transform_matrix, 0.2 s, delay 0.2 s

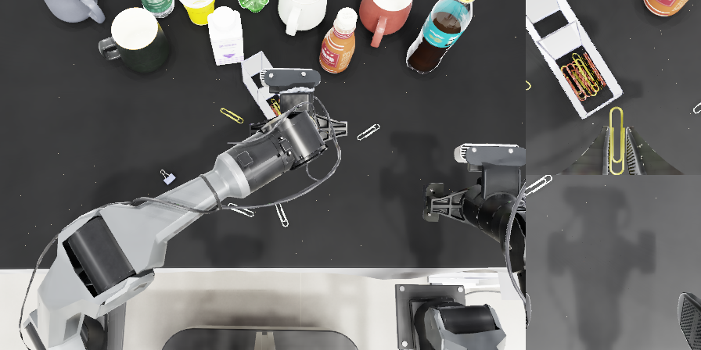R 197 -312 151, 41 -2 -91, -3 -100 1, 98. L 323 -72 119, 39 -12 -91, -5 -99 10, 9. Camera 54 -5 893, 24 -1 -97, -3 -100 0
right matrix: 0.912 -0.033 0.409 0.197 -0.027 -0.999 -0.020 -0.312 0.410 0.007 -0.912 0.151; gripper: 0.098
left matrix: 0.919 -0.053 0.390 0.323 -0.008 -0.993 -0.115 -0.072 0.394 0.103 -0.913 0.119; gripper: 0.009

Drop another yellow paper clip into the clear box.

right matrix: 0.911 -0.033 0.410 0.198 -0.027 -0.999 -0.020 -0.312 0.411 0.007 -0.912 0.151
left matrix: 0.885 0.140 0.444 0.365 0.192 -0.979 -0.075 -0.052 0.424 0.151 -0.893 0.126; gripper: 0.005
